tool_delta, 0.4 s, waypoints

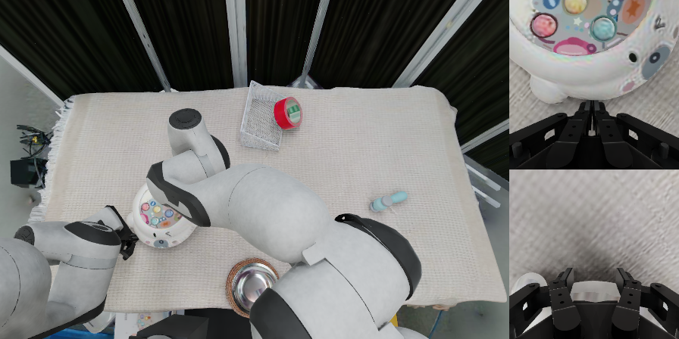R -197 831 268, -14 98 -14, 66 -1 -75, 51. L -366 827 98, 18 97 15, 66 -1 -75, 2. Camera 859, -1 93 36, 100 1 0

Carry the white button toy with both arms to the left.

R490497502500498500500 L508498503500502500499
